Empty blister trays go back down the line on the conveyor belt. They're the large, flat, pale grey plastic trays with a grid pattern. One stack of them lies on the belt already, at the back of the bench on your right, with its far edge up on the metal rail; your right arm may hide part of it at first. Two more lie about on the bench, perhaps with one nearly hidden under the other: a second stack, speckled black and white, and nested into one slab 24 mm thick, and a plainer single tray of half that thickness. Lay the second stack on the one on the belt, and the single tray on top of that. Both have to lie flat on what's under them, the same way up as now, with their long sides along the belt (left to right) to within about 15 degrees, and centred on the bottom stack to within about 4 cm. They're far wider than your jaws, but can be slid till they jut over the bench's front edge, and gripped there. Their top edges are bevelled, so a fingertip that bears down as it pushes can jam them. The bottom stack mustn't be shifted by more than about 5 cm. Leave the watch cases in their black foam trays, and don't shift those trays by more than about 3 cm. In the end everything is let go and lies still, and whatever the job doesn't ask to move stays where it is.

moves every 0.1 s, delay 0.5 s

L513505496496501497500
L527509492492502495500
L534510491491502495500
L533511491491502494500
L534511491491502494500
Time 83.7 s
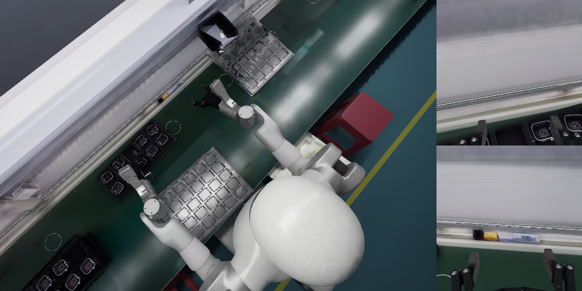C576 R481736372420526554557503582071e593731283 L409735297443526578580499560071e500731188

L534510491491502494500
L534510491491502494500
L533510491492502494500e506499491
L534510492492502494500e505499492
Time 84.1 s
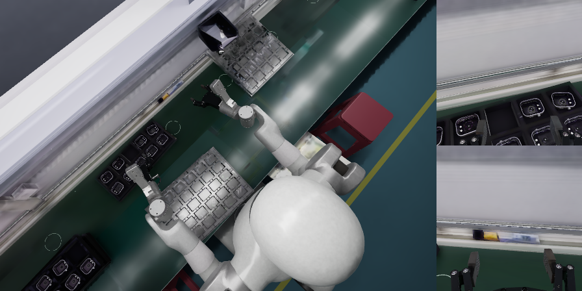C576 R481736372420526554557503582071e593731283 L419739294446538575582500558071e503731185

L534511491490502495500
L534510491491502494500
L534509492492502494500
L531509492492502494500
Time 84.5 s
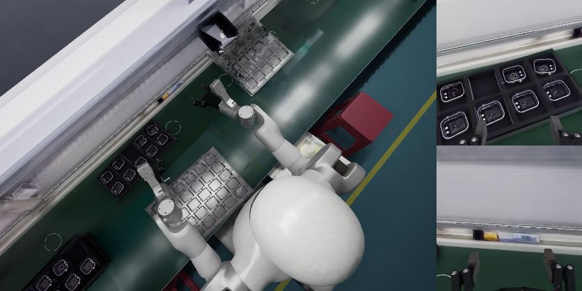C576 R481736372420526554557503582071e593731283 L433743290452553571583500556071e507730182

L527507494493502495500
L521506495494502496500
L510504495495502499500e466494485
L508502496496501500500
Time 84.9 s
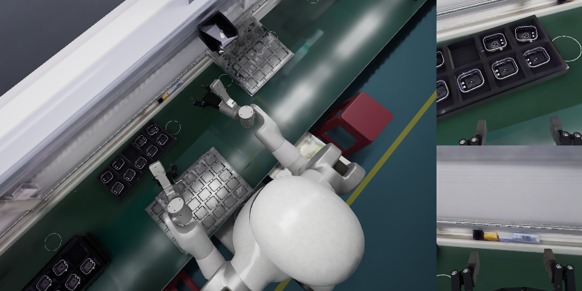C576 R481736372420526554557503582071e593731283 L446748286459566564584501554071e509730180

L509502497497501499500
L510502498497501499500
L507502497497501500500
L507502498
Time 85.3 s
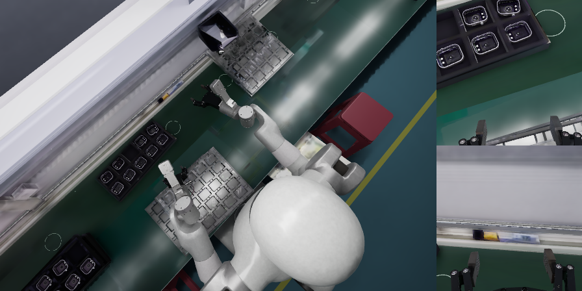C576 R481736372420526554557503582071e593731283 L456751284466573559585498552071e504729176

L506502498498501499500
L507502497e491498499
L505501498498500499500
L503501499
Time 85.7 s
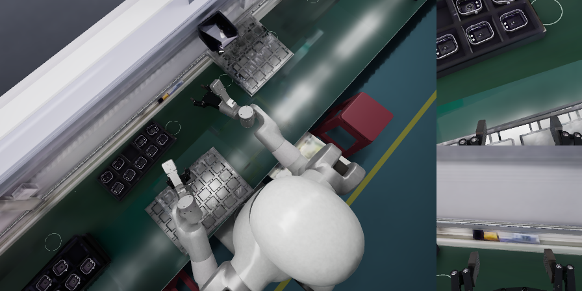C576 R481736372420526554557503582071e593731283 L460752282467576556586499551071e499728174

hold
hold
hold
L492509500498496499500
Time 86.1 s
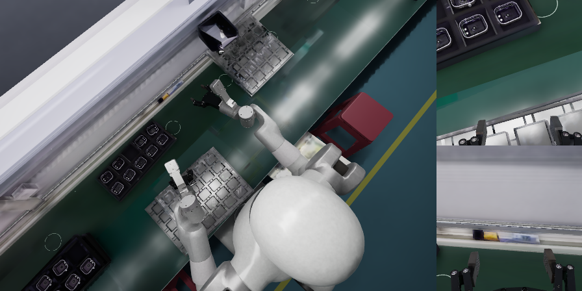C576 R481736372420526554557503582071e593731283 L463753281469578554586499551071e497727174

L484519501496492497500
L481520502495491496500e494503516
L483516501496492497500e489501512
L485512501497494499500
L493508500498497499500
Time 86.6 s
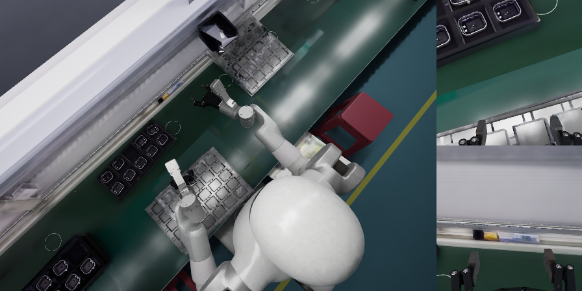C576 R481736372420526554557503582071e593731283 L463754281469579552586499551071e497728175

L494506501499497499500
L492507500499497499500e482496500
L492506500499497499500e478494498
L491505499497498501500
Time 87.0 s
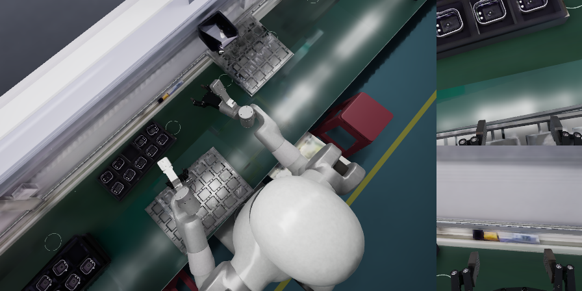C576 R481736372420526554557503582071e593731283 L456761281467584544579499561071e496729180

L494505500498498500500
L496506501499498499500e487496501
L495506501499497499500e483494499
L493503499
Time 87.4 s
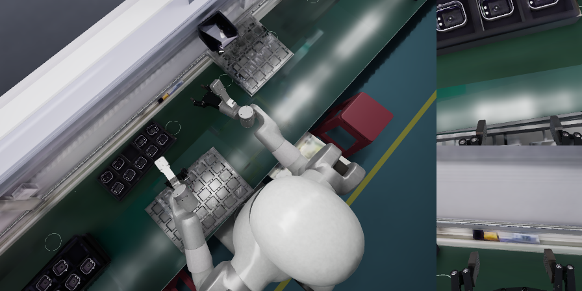C576 R481736372420526554557503582071e593731283 L454764282468585541577498564071e493728182

L497501499
hold
hold
hold
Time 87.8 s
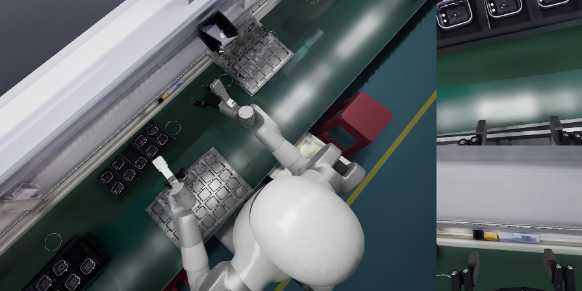C576 R481736372420526554557503582071e593731283 L452767282467586538575499567071e489727182

hold
hold
hold
hold
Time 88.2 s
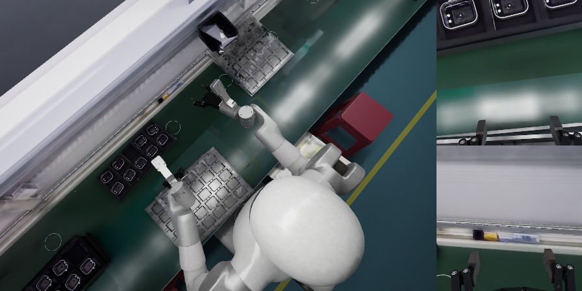C576 R481736372420526554557503582071e593731283 L451767282466587537574500567071e486726182

L501509500
L501517499
L501521497
L501519498e491495494
L501515498e491495495
L499510499
L503504493500499500500
L507500487500498500500
L509498481500496500500
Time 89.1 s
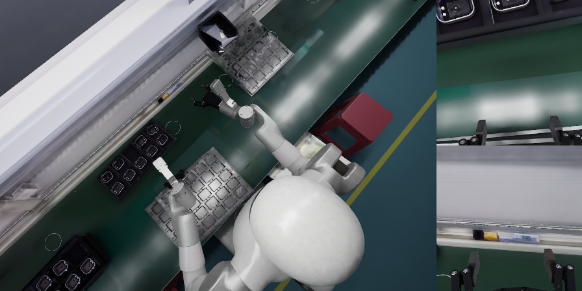C576 R481736372420526554557503582071e593731283 L451773282466586537574500568071e485726180

L509498480500494500500
L507499485499496499500
L506500488499497499500
L505499488500497500500
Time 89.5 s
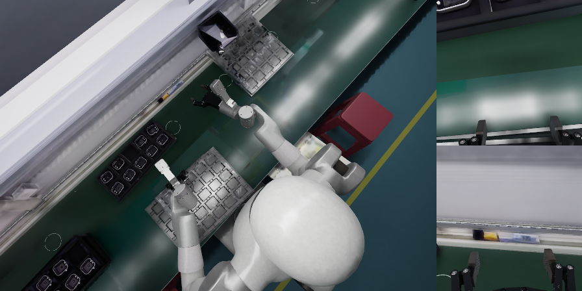C576 R481736372420526554557503582071e593731283 L453777280466586537573500568071e484725178

L505500489500497500500
L503500490e515503495
L502500491499498500500e516504497
L504500493500497499500
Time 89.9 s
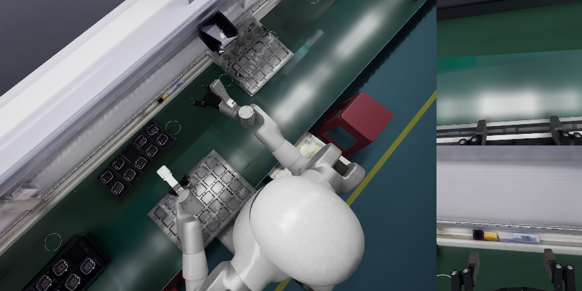C576 R481736372420526554557503582071e593731283 L456776274464587535569499572071e488725173

L504500493500497500500
L504500493
L502500495
L501501497e508502501
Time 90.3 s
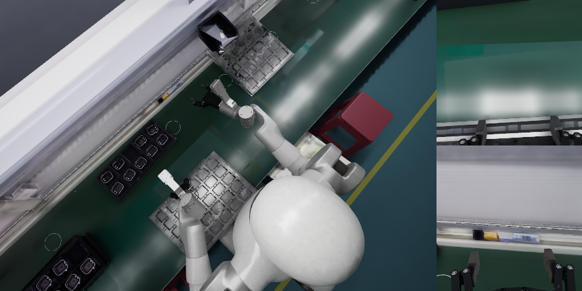C576 R481736372420526554557503582071e593731283 L457775270463586534567500574071e492725170

Le508503502
hold
hold
hold
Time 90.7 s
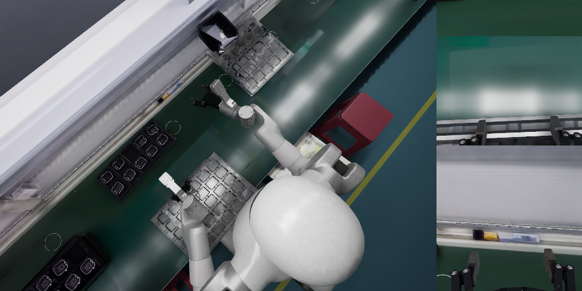C576 R481736372420526554557503582071e593731283 L458775268462586533565500576071e495725168

R514503496496501502500 L496492497506498499500
R527506492493502505500 L492483494512497498500
R535510490491503505500 L487478490515496499500
R536511488490503505500 L487477489515496499500
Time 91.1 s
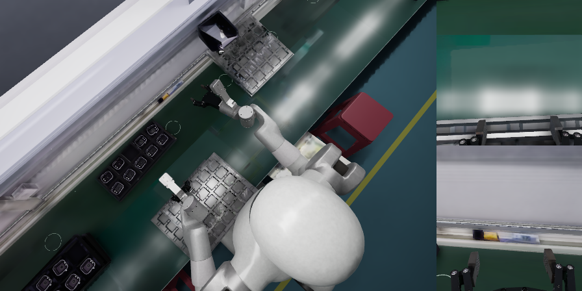C576 R481736372420526554557503582071e594731282 L458775267462586533565500576071e496725167

R536511489490503505500e529494481 L488480487514497498488
R536512489491503505500e531492482 L489482486514496498488
R537511490492502504500 L491486483513495497492e514477470
R536511489491502505500 L494489482513496496500
R536510489491503505500 L495493480513495495500
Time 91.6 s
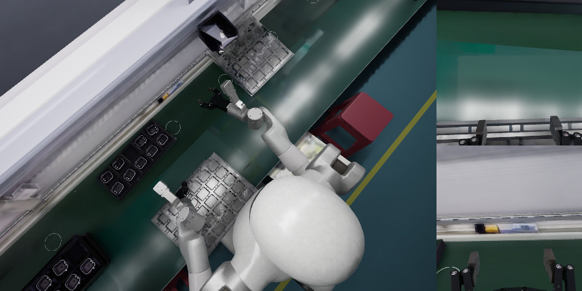C576 R491737369420525554558515580071e599730276 L456768266463581546561484577071e496720158

R536511489491503505500 L496497477512494494500
R536510489491503505500e526485483 L497499476511494493500
R537511489490503505500e528484485 L497500475511494494500
R537512488491502504500 L497499476512494494500
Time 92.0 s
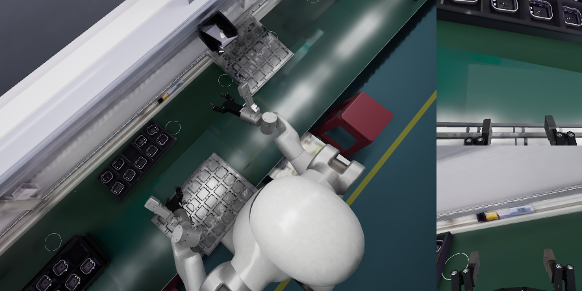C576 R504740365419525553559530575071e609728268 L453761261464571561556464575059e499711145

R536511489491503504500 L497500476512494493500
R536510488491503505500 L497500476512494493500
R535509486491503505500e521480484 L497500475511494493500
R535510485490503505500e523478485 L498500474511494493500
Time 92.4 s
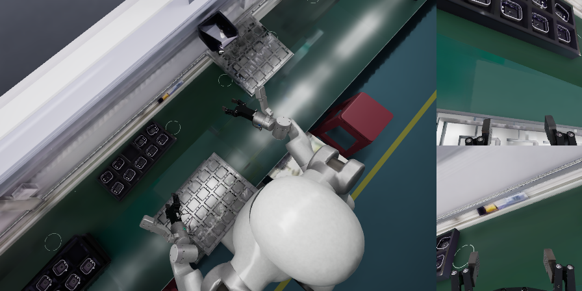C576 R518743361419525553558545568071e617723259 L452759253465561571546445570059e507701136

R535511483490502504500 L498500475512494494500
R534511482490502504500 L500501474512494493500
R533512481490503505500 L501501472511494493500
R532511480490503505500e517475486 L504501471510494493500
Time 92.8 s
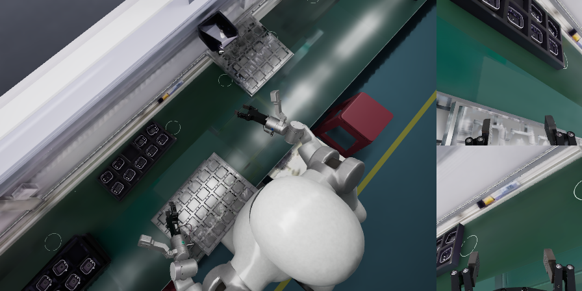C576 R531746356418524552555558559071e624717252 L451758245466551579534428561059e515694132

R532511478490503505500e520472488 L506502471510495492500
R530511474490502504500 L508503471509495493500
R529511474489503504500 L508503472507495494500e517493502
R528509473490503505500 L511503473506496494500
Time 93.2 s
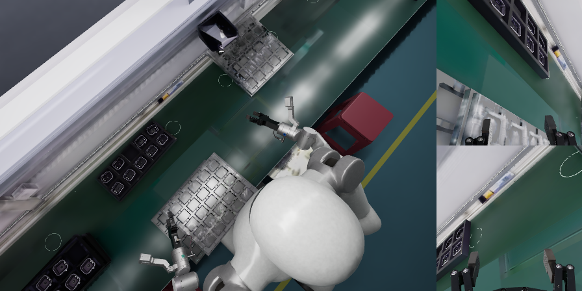C576 R544749350418524551552570549071e630709245 L452757235464539585521415548059e521690130

R527509472490503505500e514471490 L511502473506496494500
R525509470490503504500e516468493 L513503473505497494500
R522509467490501504500 L514503474504498495500
R520507466490502505500 L515504475503498495500e514493503
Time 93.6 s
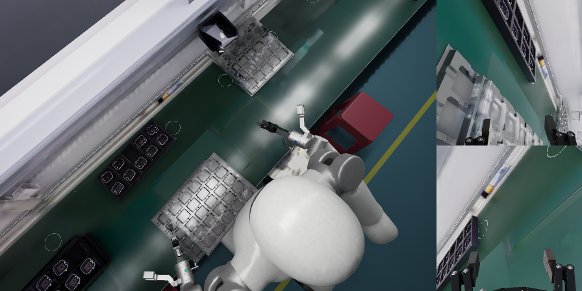C576 R555751341417524551546580537071e636700240 L455757224462531587508407536059e527685130

R518507466490503504500 L516504476502498495500e516494504
R516507465490503504500e506474492 L515504476501498496500
R515506464491502505500e507474496 L516504477501499497500
R514506462491501504500 L517504477501499496500
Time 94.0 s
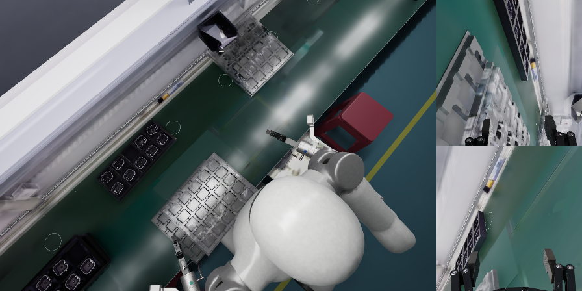C576 R565753330417524551540588524071e639689235 L460758214461526588499404528059e532682130

R513505464491502504500 L518505477501499496500e513495504
R513505464491503504500 L519505477500499496500e515496506
R513505464492503504500e504480498 L516504477500498496500
R513505464492503504500e506481502 L517504478501499496500
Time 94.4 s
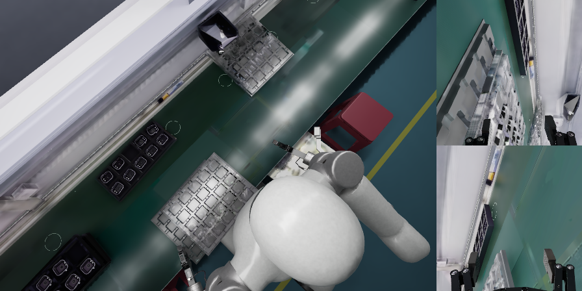C576 R571755317417523551534593512071e640681230 L466759205460526588492403524059e536678130

R512505463491501504500 L519505478501499496500
R508503478494501502500 L512504487e510502506
R507503481495501502500 L511505490500500498500e512505507
R507502478495501503500e505492505 L508504489501499499500
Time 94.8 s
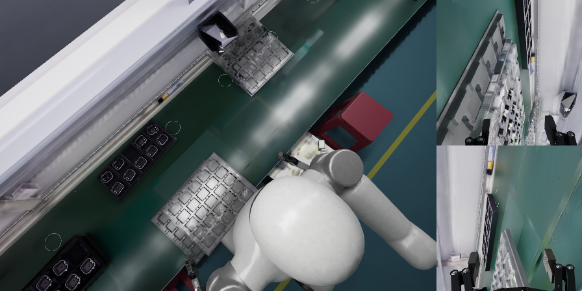C576 R575756303417523551527596500071e640673228 L474761196461527588486404523059e540676131

R508504477494502503500e507492507 L510505488
R505502486497500501500 L507504494
R502503489498500500500 L506504496500500499500e507505505
R501503488 L506504497e508507506
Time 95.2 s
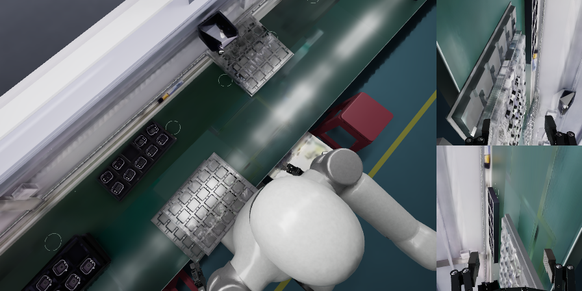C576 R579757292417523550522597491071e642668228 L480763188461528588480404522059e542674132

R502504488e504499506 L504504496501499499500
R502504490e506499508 L503503497
R501503490499499501500 L504503497
R501502492 L504503498
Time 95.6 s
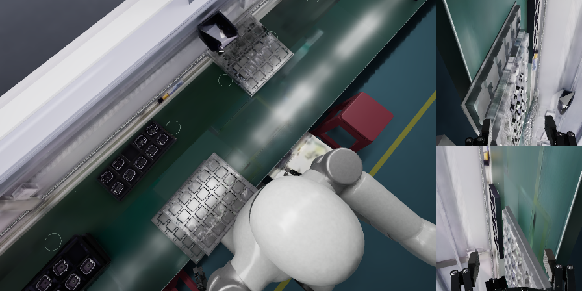C576 R581758285417523550519597486071e643666229 L483764185461528588479405521059e543675133

R500503493 L504503498e505505504
R500503493499501500500 L504503498500500499500e506505505
R500502496e504500506 L500501498
Re505499507 L500501500
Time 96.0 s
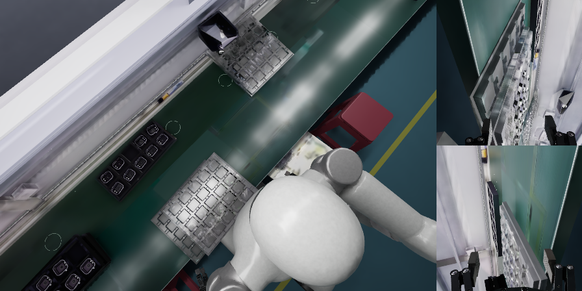C576 R581759281417523551518597485071e644665231 L485766183461528588477405520059e545677134

R500500498
hold
hold
hold
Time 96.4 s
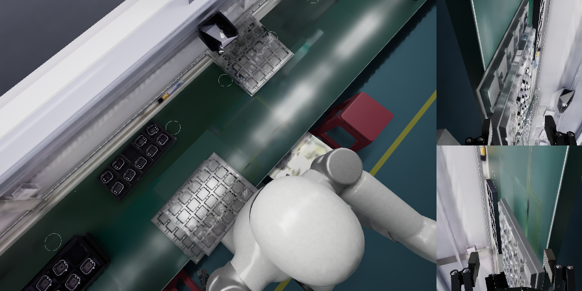C576 R582760279417523551517597484071e644666231 L487767182461528588476405520059e546678135

hold
hold
L497513504501502500500
L495526509501505499500
